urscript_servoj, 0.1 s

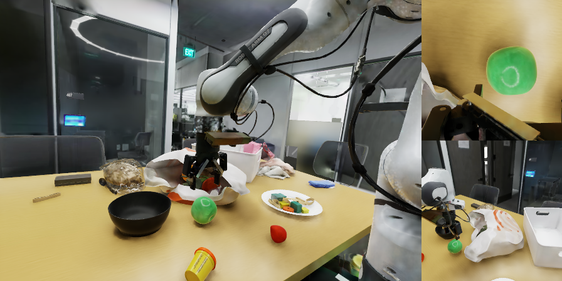R joints 1 -9 5 -143 0 133 19, 446 48 117, -3 1 -100, 23 97 0, 88. Camera 94 477 339, 62 -77 -13, -77 -63 8
servoj([0.0206, -0.1562, 0.0825, -2.4927, -0.0005, 2.3193, 0.3252])
rq_move(0)

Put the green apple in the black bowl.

servoj([0.0220, -0.0945, 0.0776, -2.5617, -0.0205, 2.4745, 0.2427])
